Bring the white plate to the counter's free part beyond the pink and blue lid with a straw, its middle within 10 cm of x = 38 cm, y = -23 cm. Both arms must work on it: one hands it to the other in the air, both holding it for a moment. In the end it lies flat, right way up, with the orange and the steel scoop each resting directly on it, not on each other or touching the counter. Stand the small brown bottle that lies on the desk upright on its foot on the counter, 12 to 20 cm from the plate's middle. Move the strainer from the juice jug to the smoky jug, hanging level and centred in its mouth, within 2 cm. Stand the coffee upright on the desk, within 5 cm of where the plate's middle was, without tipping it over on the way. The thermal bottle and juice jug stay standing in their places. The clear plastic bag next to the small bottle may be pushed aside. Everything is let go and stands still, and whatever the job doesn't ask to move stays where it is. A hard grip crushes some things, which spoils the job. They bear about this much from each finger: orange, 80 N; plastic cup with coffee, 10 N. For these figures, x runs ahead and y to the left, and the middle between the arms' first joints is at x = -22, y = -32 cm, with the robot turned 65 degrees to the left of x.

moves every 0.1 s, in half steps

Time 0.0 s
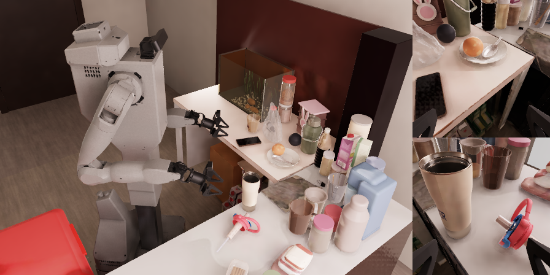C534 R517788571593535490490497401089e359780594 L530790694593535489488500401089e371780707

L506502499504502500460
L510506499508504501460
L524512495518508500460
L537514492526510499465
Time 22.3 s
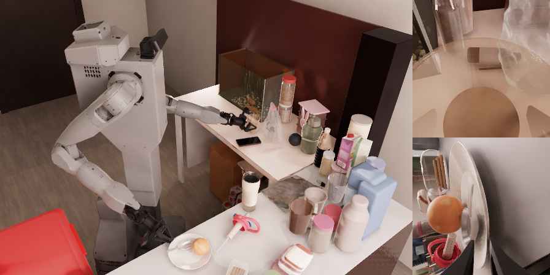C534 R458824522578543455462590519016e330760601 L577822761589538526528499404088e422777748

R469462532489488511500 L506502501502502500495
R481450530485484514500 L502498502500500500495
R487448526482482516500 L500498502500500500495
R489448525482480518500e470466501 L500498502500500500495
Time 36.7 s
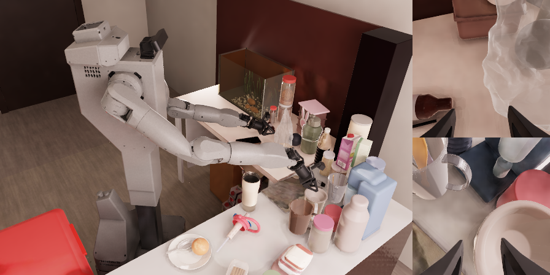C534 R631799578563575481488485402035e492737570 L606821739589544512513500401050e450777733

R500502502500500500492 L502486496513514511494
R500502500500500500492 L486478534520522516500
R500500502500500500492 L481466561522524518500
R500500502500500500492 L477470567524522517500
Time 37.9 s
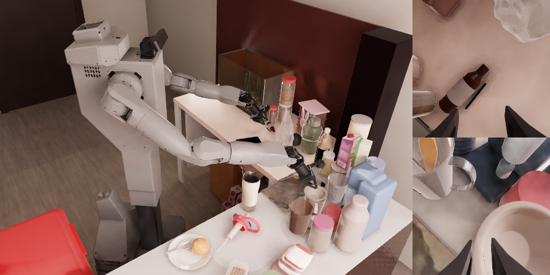C534 R631796580563576482489486402019e492736568 L595814756564577494453533418046e454753769

R503450488 L518490516522524518500
R505446489 L524488513522524516500
R503452494 L528486513520524516500
R502458498 L527486509518524514500
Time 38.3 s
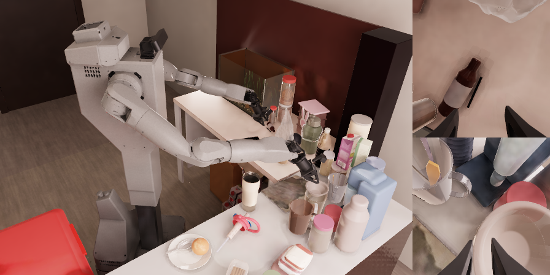C534 R631787579563575481489485402019e492734564 L597816757550587495434534433046e463746770

R502472496 L525480509513514505500
R502478496 L523482510513514507500
R500480496 L515500508518522516500
R500486496 L521500508520526518500
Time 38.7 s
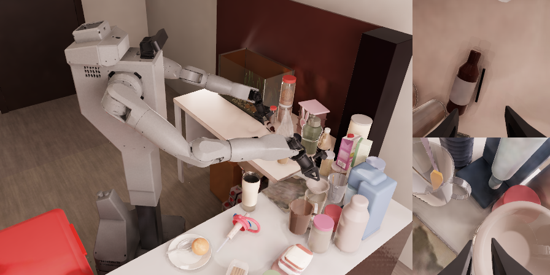C534 R631784579563575481489485402019e492733563 L598817760539592500422533447046e471741768

R502490496e504484485 L532484502518526514500
R500496496e504482485 L534484496518526514500
R503488490 L530492495518526516500
R505488489 L523494489511516509500
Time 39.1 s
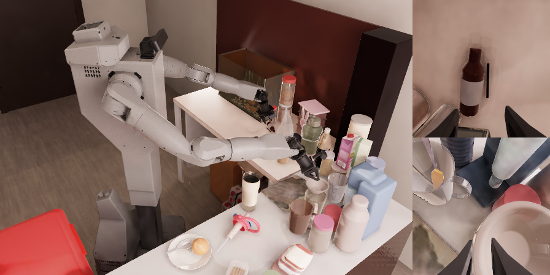C534 R631783579563576481489485402019e492731561 L602817762528596506410529466046e481737763

R504492496 L519492492509514507500
L513500492511518511500
L514500502513514509500
L517492494507510505500
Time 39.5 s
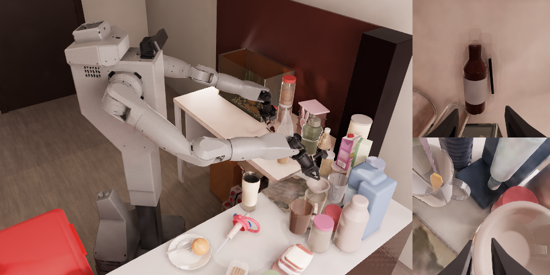C534 R631782579563575481489485402019e492731561 L603817763522597511406524476046e486735759

Re503488492 L511492489502506502500
Re503488492 L509496489
R503494494 L504498496
R503496494 L503500494
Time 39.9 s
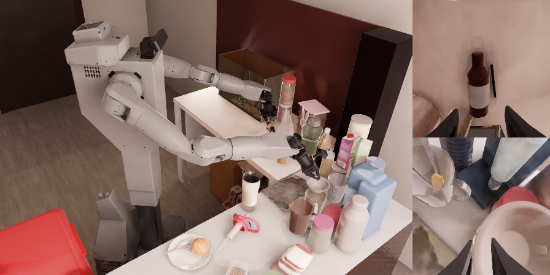C534 R631782579563575481489485402019e493730560 L604816761522597511405524478046e487735758

L504500496
R498506500
hold
hold
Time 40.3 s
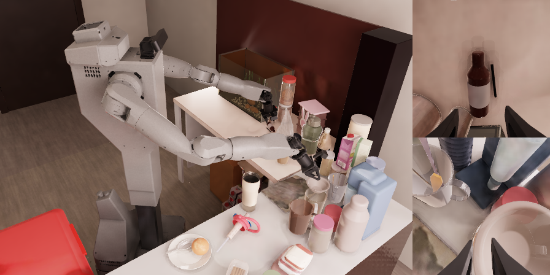C534 R631782579563575481488485402019e493729560 L604816761522597511406524478046e487735757

hold
hold
R491500495 L504510500
R483500490 L508520501500502500500
R472502479 L512536499
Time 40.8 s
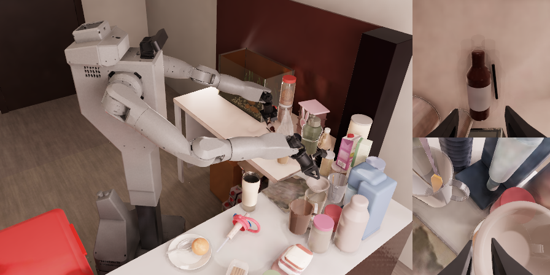C534 R630781578564575481489485402019e491730557 L605819762522597511405524478046e489736755

R465510472 L518544496498504500500
R462510468 L515542494
R460510468 L511534493
R463506472e474498449 L510526497
